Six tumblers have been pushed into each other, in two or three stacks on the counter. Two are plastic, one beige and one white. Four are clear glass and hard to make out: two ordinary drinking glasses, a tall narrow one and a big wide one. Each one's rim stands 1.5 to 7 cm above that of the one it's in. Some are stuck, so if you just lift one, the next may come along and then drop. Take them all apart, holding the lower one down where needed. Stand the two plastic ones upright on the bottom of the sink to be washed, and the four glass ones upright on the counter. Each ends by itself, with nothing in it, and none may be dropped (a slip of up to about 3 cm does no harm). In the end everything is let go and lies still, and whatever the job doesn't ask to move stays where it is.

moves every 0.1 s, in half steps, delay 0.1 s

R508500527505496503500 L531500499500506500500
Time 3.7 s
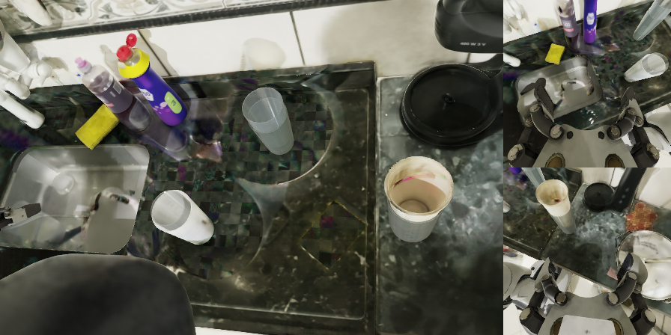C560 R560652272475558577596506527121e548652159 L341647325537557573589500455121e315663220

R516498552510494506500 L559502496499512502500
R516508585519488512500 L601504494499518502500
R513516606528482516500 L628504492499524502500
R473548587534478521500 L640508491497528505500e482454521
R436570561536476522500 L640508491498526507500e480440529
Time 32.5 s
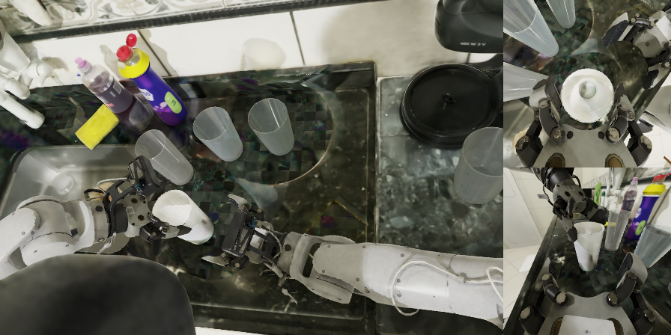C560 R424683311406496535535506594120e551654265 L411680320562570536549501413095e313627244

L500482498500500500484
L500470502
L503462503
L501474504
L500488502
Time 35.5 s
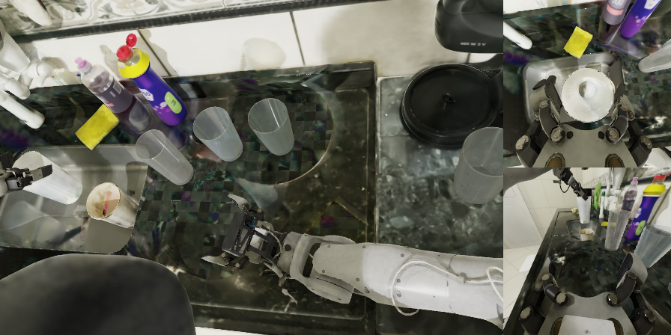C560 R424683311406496535535506594120e551654265 L320668351515569571598501479095e311651231

L413620523496476499490
L437634513496484501490
L454644507494488501490
L479644499494494499490
L492636494
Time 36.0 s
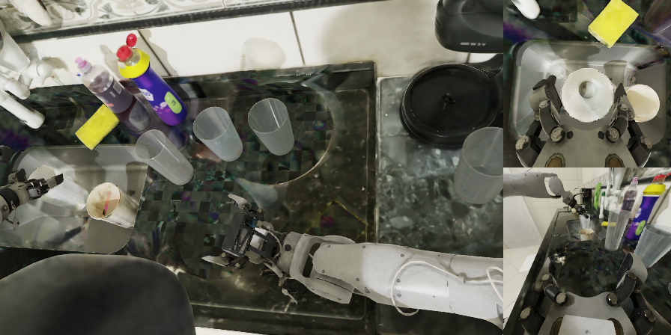C560 R424683311406496535535506594120e551654265 L303699357504569573600500495095e311650232

L498598492
L498564492
L500526500500500502526
L500512500500500500526
L500506498498500500519
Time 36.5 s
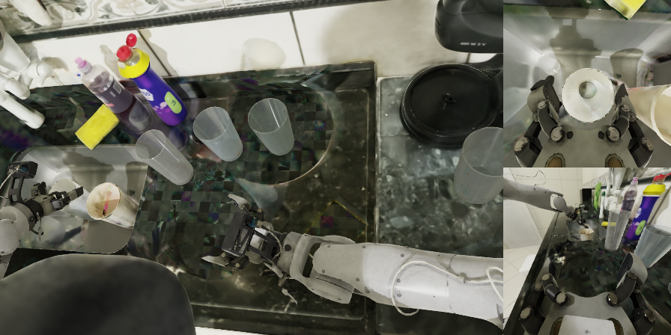C560 R424683311406496535535506594120e551654265 L303716356504570572600500495108e312650235

L500504498e499492502
L501504496
L500504498
L500504498
hold
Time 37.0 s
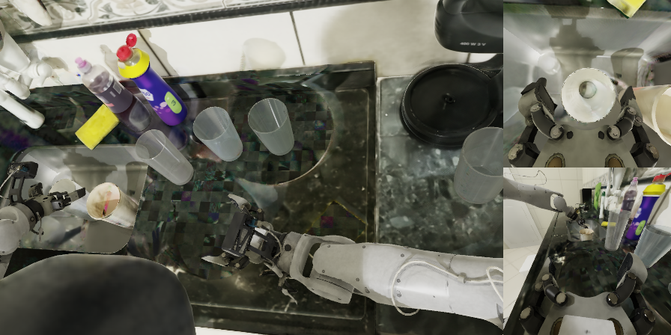C560 R424683311406496535535506594120e551654265 L303716356504570571600500495119e311649235

hold
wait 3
L498480482
L499472478
L500456465
L499418443
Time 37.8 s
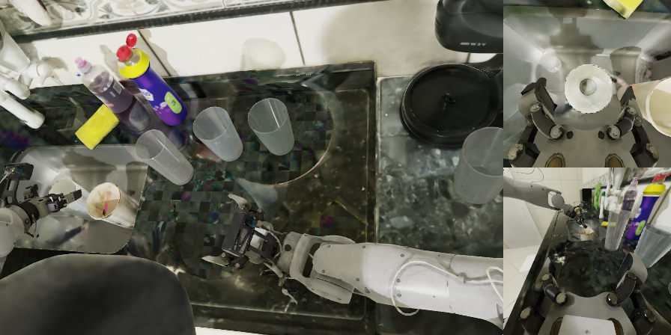C560 R424683311406496535535506594120e551654265 L302713353503571571600501495119e311648231

L494378432
L493384452506498499500
L495408470
L499454486
L500482498
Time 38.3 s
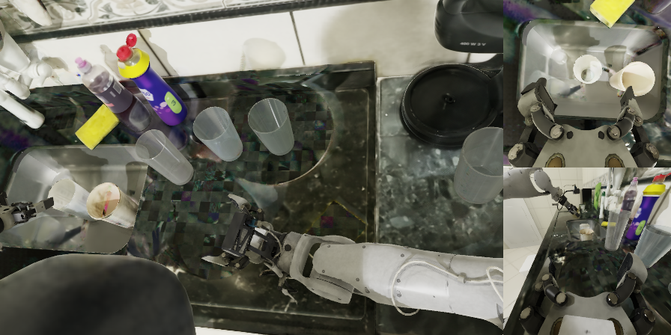C560 R424683311406496535535506594120e551654265 L302691341503570571600500495119e313657218

hold
hold
hold
hold
hold
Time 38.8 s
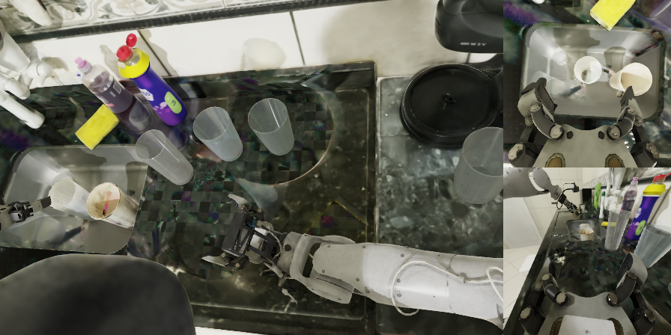C560 R424683311406496535535506594120e551654265 L302690340503570571600500495119e314657217

hold
hold
hold
hold
hold
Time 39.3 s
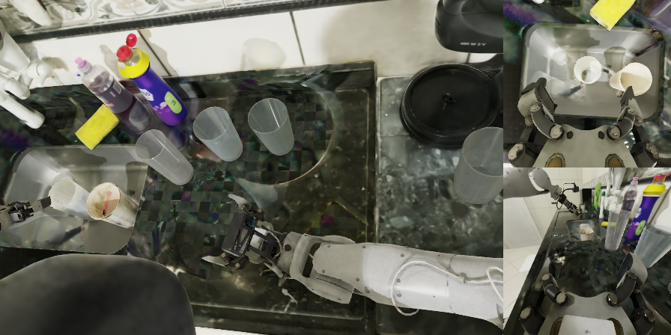C560 R424683311406496535535506594120e551654265 L302689340503570571600500495119e314657217

hold
hold
hold
hold
hold
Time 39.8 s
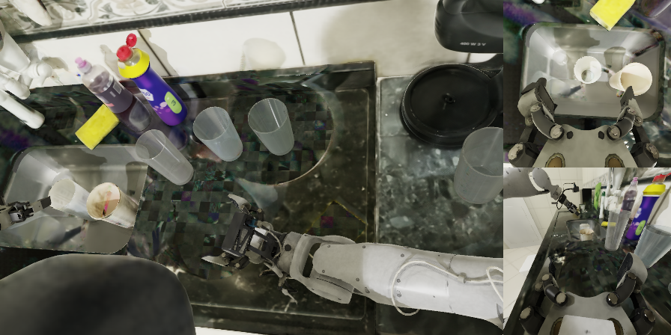C560 R424683311406496535535506594120e551654265 L302689340503570571600500495119e314657217

done
